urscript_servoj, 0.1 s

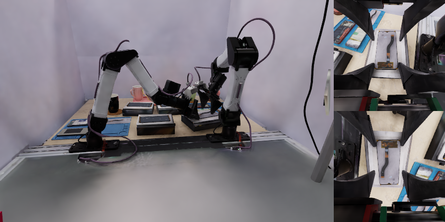R joints -6 80 53 -77 -33 -115, 185 -258 90, -15 55 -82, 96 27 0, 85. L joints -71 110 53 36 2 1, 163 -178 71, 26 -89 -37, -96 -29 0, 75. Camera -662 72 419, 93 -11 -36, -12 -99 0
servoj([-0.1025, 1.3880, 0.9279, -1.3412, -0.5673, -2.0113]) # right
rq_move(3) # right
servoj([-1.2321, 1.9229, 0.9228, 0.6291, 0.0399, 0.0226]) # left
rq_move(32) # left

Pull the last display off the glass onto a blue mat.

servoj([-0.0954, 1.3971, 0.8959, -1.2872, -0.5680, -2.0046]) # right
rq_move(1) # right
servoj([-1.2321, 1.9229, 0.9247, 0.6258, 0.0398, 0.0224]) # left
rq_move(70) # left
